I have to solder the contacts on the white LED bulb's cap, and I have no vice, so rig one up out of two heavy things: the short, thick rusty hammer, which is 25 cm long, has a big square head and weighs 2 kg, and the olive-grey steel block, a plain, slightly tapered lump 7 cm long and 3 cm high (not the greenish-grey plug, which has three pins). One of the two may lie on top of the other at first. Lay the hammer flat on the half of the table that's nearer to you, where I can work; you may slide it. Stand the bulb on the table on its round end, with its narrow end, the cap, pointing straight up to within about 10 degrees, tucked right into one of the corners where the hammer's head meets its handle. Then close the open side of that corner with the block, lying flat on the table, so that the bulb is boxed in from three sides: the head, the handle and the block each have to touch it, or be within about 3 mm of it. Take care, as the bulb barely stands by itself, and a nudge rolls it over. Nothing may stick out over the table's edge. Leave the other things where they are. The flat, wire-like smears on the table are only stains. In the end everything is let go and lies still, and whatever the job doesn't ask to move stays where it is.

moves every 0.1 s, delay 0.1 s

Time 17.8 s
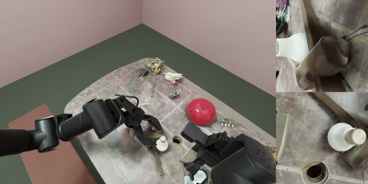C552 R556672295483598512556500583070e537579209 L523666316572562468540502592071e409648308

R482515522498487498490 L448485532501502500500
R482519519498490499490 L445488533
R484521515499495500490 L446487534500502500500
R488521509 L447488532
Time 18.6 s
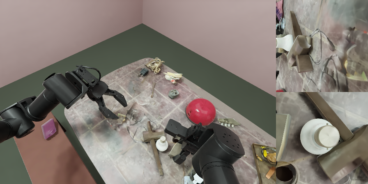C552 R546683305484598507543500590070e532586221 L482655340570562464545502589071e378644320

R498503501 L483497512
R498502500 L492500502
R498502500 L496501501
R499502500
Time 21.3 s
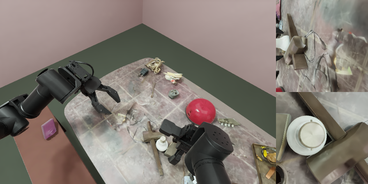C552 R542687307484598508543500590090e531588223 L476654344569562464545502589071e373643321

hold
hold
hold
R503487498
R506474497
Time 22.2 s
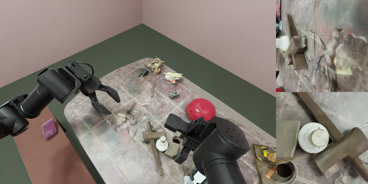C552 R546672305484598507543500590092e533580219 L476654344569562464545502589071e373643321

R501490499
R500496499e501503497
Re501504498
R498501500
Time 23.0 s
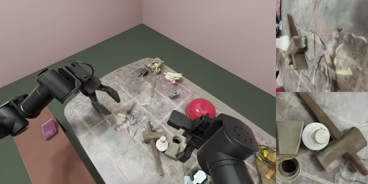C552 R547667305484598508543500590092e534578217 L476654344569562464545502589071e373643321

hold
hold
hold
hold
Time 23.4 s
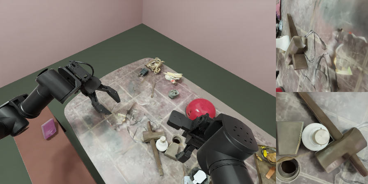C552 R547668305484598508543500590092e534578217 L476654344569562464545502589071e373643321

hold
hold
hold
hold
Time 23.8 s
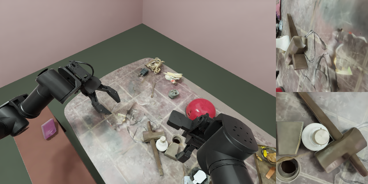C552 R547668305484598508543500590092e534578218 L476654344569562464545502589071e373643321

hold
hold
hold
hold
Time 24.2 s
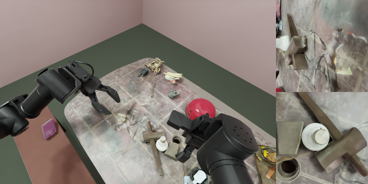C552 R547668305484598508543500590092e534578218 L476654344569562464545502589071e373643321

done
